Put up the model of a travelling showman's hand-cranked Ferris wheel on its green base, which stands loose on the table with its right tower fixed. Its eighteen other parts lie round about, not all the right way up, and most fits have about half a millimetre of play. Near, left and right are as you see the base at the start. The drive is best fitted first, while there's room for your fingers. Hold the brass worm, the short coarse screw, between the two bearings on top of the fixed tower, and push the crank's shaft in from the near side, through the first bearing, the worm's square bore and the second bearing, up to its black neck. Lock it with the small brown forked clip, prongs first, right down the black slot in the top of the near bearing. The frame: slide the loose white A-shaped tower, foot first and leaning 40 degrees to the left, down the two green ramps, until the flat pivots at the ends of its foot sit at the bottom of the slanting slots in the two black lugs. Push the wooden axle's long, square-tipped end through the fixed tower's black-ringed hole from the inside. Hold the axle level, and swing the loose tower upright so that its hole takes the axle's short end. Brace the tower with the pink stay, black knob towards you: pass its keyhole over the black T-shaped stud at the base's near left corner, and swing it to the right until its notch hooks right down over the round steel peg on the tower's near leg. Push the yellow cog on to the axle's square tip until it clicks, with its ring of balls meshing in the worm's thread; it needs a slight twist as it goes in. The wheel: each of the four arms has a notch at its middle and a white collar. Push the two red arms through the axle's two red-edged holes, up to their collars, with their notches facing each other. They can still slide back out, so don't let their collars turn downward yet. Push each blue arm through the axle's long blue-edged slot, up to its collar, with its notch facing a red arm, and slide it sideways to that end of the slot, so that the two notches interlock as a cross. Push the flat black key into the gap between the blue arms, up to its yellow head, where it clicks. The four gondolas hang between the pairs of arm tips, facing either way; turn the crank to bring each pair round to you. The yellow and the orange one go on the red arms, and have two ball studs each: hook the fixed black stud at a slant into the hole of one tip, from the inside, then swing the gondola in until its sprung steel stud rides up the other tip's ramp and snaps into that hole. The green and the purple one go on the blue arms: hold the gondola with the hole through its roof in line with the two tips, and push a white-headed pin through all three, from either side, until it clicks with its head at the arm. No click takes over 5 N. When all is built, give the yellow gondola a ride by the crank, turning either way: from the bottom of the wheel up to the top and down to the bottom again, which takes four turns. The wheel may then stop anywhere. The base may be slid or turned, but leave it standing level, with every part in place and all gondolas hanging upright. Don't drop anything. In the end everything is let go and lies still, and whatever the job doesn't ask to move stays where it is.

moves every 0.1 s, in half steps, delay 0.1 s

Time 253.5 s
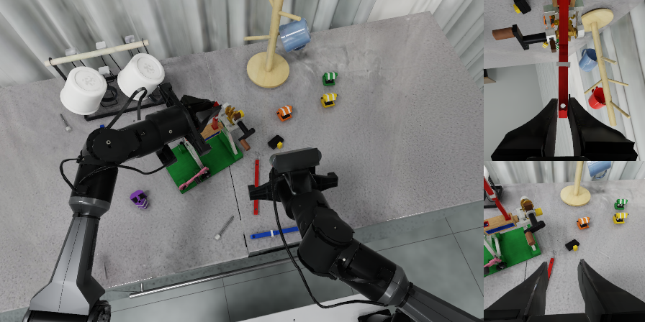C567 R520644311484559579598501519032 L485632335571537560442480579009

L496522504
L498524504
L498526504
L498522504
L498522504
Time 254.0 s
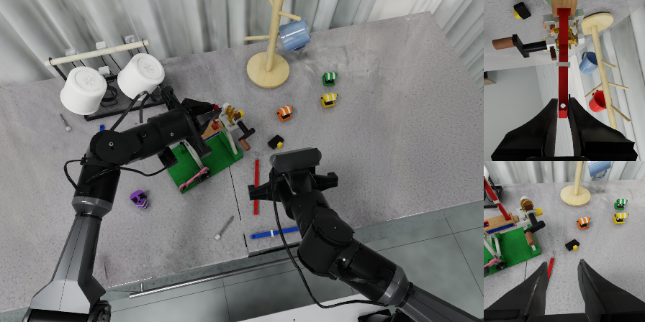C567 R520644311484559579598501519032 L485635335570537561443480579009

L498524504
L498528504
L498524504
L498524504
L496526504
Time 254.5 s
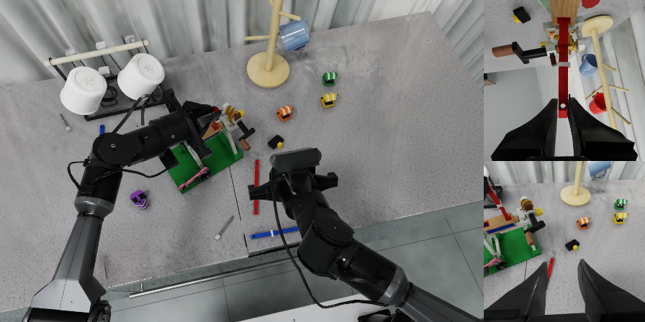C567 R520644311484559579598501519032 L485638335570537561443479579009

L496530504
L496528504
L497530506
L497532506
L497536506
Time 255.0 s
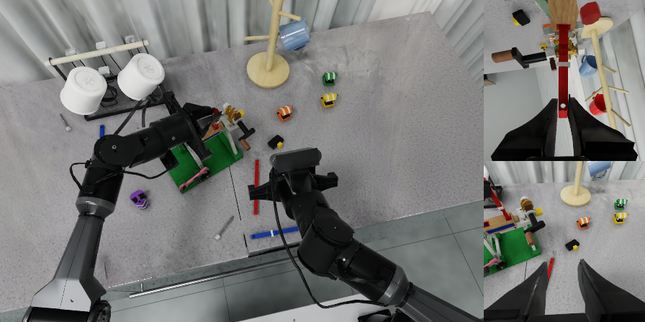C567 R520644311484559579598501519032 L485640336570536561443478579009

L497534506
L497536506
L497536506
L497538506
L497534506
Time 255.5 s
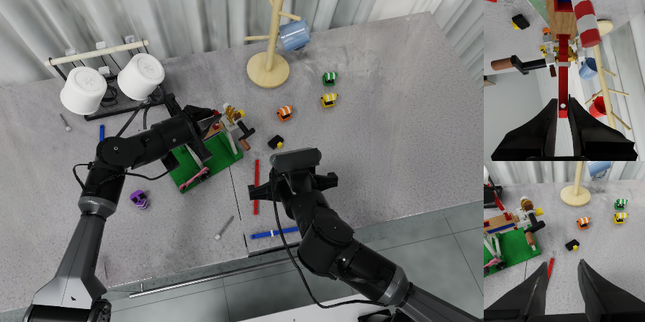C567 R520644311484559579598501519032 L485642336570536561442478579009

L497534506
L494536505
L494538505
L496536504
L496536504
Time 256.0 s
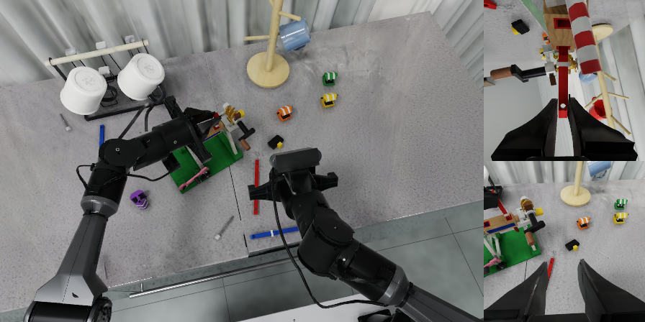C567 R520644311484559579598501519032 L484645337570536561442478579009

L494536505
L494536505496504502491
L496536504496504502491
L496530502496502502491
L496526500
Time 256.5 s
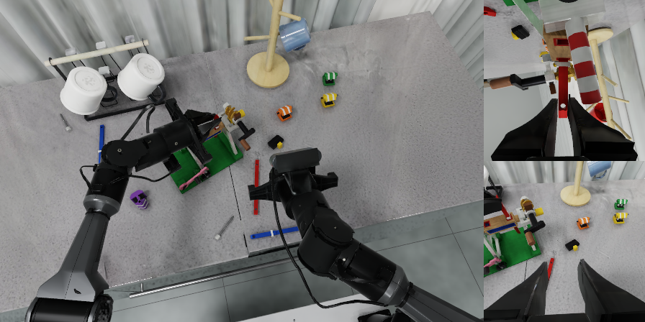C567 R520644311484559579598501519032 L484648338570536561442478579009

L496522500482502500491
L498518498470502497491
L500516496474504499491
L499516494484506500491
L501512492504508504491
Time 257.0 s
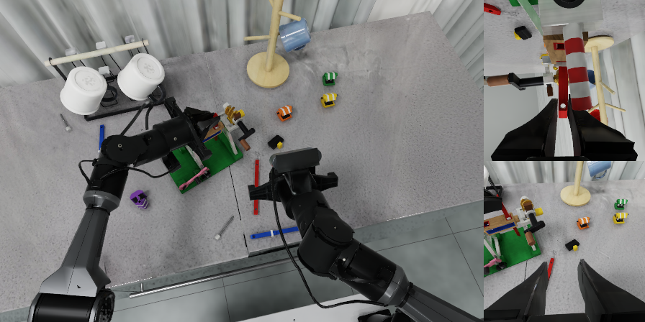C567 R520644311484559579598501519032 L484649339570540559440487579009

L503508492519508506491
L503510492517506506491
L502508496511504505491
L502508498
L502508498
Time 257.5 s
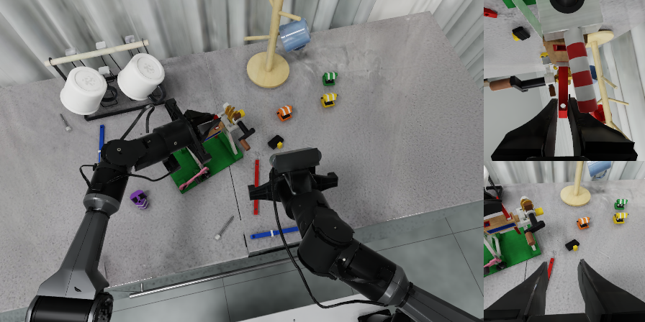C567 R520644311484559579598501519032 L484649338571537561442480579009

L500508498
L500508498
L500508498
L500506498
L500506500
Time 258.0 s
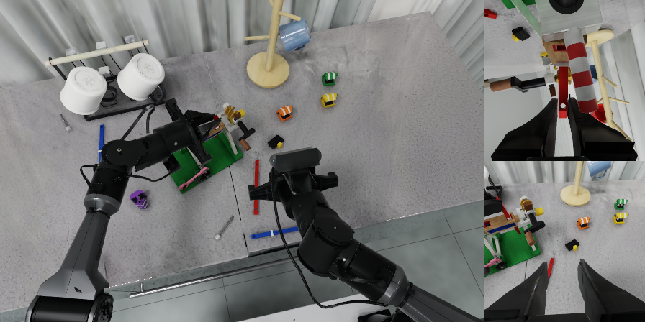C567 R520644311484559579598501519032 L484649338571536561443479579009

L500506500
L500506500
L500506500
L500504500
L500504500
L500504500
L500504500
L500504500
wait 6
R530492497 L500502500498500498516
R560486496502500500500 L500502500498500498516
R578482494 L500502500498500500512
R558486494 L504492496
R556492497 L495480486
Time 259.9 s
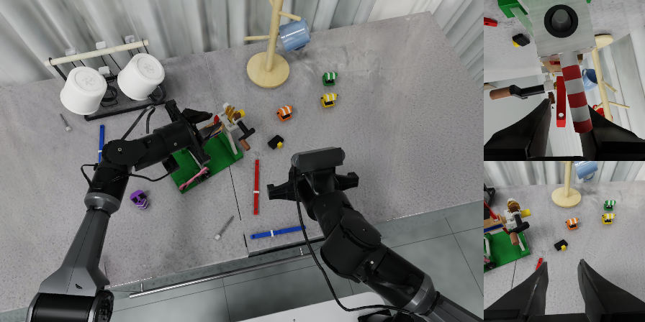C567 R530641310485558580598500518032 L483651338570538560443479580024

R562498500502496500500 L484472475
R572500501 L475468468
R550500501 L479472472
R547504504 L485476471504506502500
R553508507 L489480469506508503500
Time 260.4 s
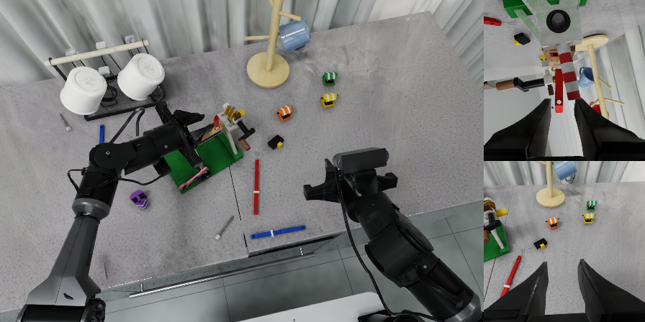C567 R546640310487558580599499517032 L479648335569538561442479579024

R559510510502494502500 L491482467507508505500
R559512512502494502500 L500490462510516515500
R558514516504492504500 L510496457512524525500
R554516521505492506500 L518506456513532533500
R549514525507492507500 L522510458515534535500
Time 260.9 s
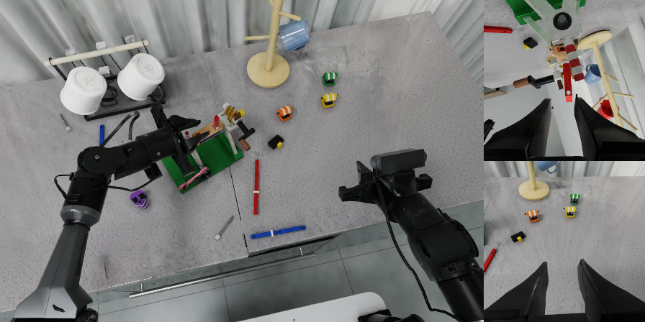C567 R563644310488560579598497518032 L477647329571542557452469582024

R547512530509494509500 L524508461518534536500
R549512533511496511500 L526508461518534536500
R527502530511500511500 L531508463518534536500
R509496527509502513500 L531510463518534536500
R498494524505504514500 L531512465518534536500
